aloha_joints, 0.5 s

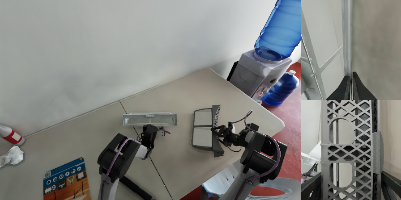R joints -36 124 75 -28 -58 1, 417 -356 56, 60 62 -51, -16 -53 -83, 78. L joints -30 122 54 42 -27 77, 477 44 58, 92 0 -40, -40 1 -92, 3. Camera -42 17 874, 67 2 -74, 0 -100 -2
[-0.527, 2.137, 0.939, 0.728, -0.478, 1.351, 0.03, -0.628, 2.171, 1.312, -0.485, -1.018, 0.012, 0.87]

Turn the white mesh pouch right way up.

[-0.531, 2.151, 0.919, 0.779, -0.481, 1.350, 0.00, -0.632, 2.172, 1.324, -0.485, -1.047, -0.001, 0.41]
